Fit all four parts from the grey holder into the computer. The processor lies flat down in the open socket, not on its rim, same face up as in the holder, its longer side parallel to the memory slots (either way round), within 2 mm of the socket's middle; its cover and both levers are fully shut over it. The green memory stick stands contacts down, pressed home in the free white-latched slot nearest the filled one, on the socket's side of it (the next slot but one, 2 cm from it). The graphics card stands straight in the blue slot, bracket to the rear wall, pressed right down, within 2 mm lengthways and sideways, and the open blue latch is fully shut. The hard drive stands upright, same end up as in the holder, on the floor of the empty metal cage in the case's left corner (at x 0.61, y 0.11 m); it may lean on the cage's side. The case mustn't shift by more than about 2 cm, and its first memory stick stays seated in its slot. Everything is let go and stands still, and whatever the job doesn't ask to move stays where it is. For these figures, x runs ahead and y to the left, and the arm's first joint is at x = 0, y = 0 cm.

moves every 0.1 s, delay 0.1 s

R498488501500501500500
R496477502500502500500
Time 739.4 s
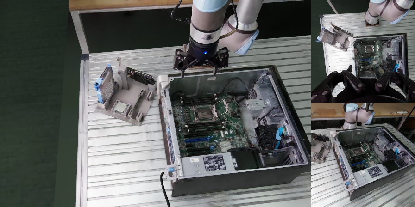C557 R536677388503600505600497504090

R478475511499505500493
R459477520499507501493
R437483531499508501490
R421487540499509501490
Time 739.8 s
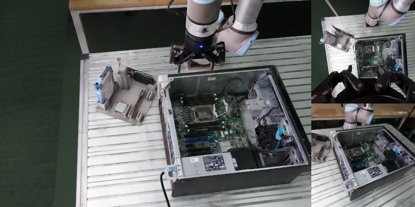C557 R532672390503600504600497500088

R410492546499508501492
R404495550499508501494
R401497552499508501492
R399498553499508501493
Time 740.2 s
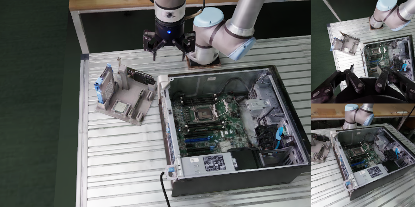C557 R512670400503600503600497493079

R398500553499509501490
R398503553499510501491
R400513552499511501488
R401523551499512501489
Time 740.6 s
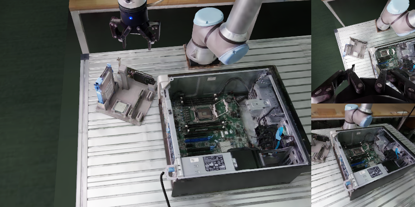C557 R487670413502600502599498486071

R410542547499512501487
R417557543499513501488
R434577535499513501487
R447590528499513501489
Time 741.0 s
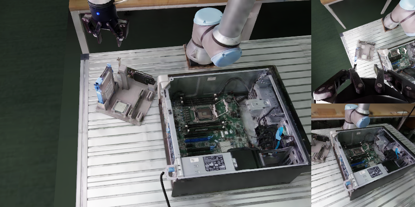C557 R465678424502600501597499476060

R464599519499512501489
R478603513499511501491
R488593507499509501493
R495583504499507501495
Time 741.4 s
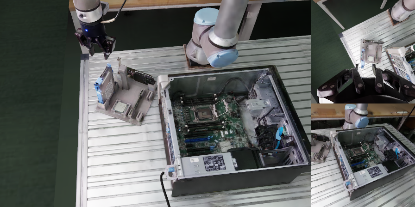C557 R455701429501600500594499466049

R498558502500504501500
R499538501
R500521501
R500511501
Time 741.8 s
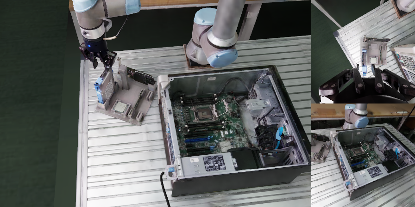C557 R454716430500600500593500462045

R500505500
R500503500
hold
hold
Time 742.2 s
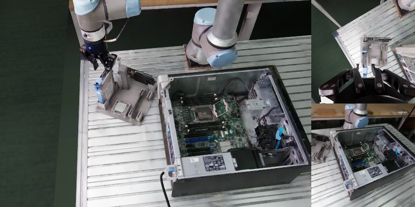C557 R454718430500600500592500462045

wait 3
R500512500
R500525501500498500500
R500535501
R500541501
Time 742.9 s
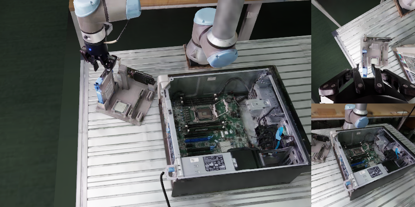C557 R454721430500600500593500462045

R500536501
R500530500
R500520500
R500512500
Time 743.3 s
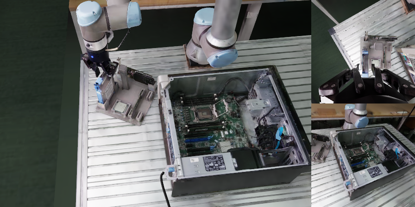C557 R454730430500600500593500464045

R500507500
R500503500
R500501500500500500470
R500500500500500500470
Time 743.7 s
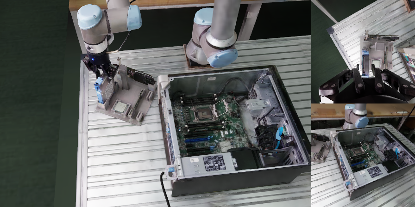C557 R454732430500600500593500464045

R500499500500500500470
hold
R500499500500500500483
R500499500500500500491
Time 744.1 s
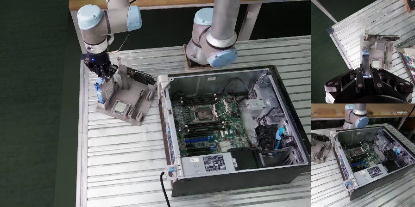C557 R454732430500600500593500464025

R500499500500500500491
R500499500500500500491
R500485500
R499471500
R499455500
R499443500
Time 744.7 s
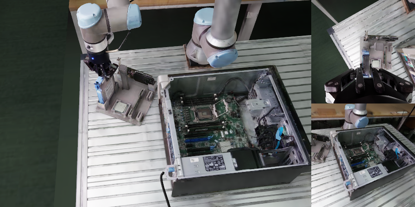C557 R454729430500600501593500464025

R500429500499493500490
R500419500499487500490
R509408495498477499490
R517401490498470499490
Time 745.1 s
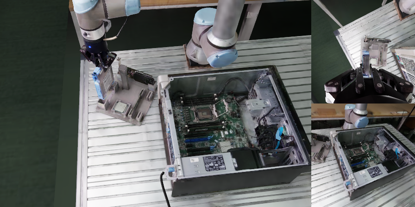C557 R454714430500600500595500468025

R537407479497463499490
R554416468497459499490
R572437458497459499490
R584456451497460499490
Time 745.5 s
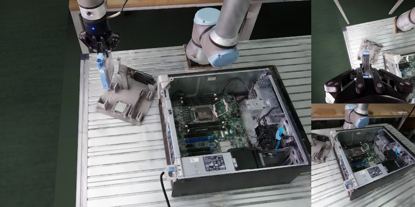C557 R461692425502600499600498496025

R593473447498463499490
R597485444498464499490
R599493443498466499490
R601497443498466499490
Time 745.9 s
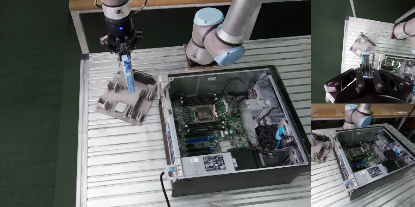C557 R482684413503600497596497528025

R601499443498467499490
R601500443498467498490
R601500443498467498490
R602500442498467498490
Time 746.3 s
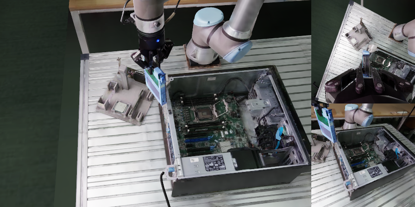C557 R506683399505600497585497553025

R602500442498467499490
R601500441498466499490
R601500441498466499490
R601500441498466499490
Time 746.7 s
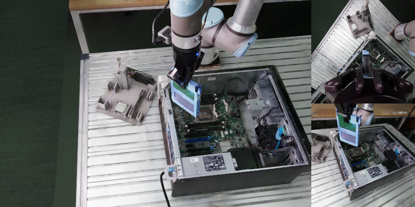C557 R531683385507600498567497575025

R601500441498467499490
R602501441498467498490
R602501441498467498490
R602501441498467498490
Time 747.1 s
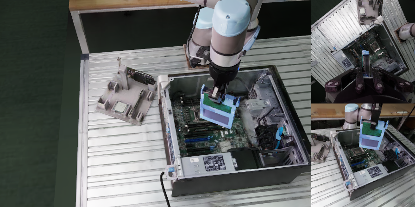C557 R558683369509600499540497592025

R602501441498470499490
R602501441498472499490
R598503444498474499490
R593505447498474499490
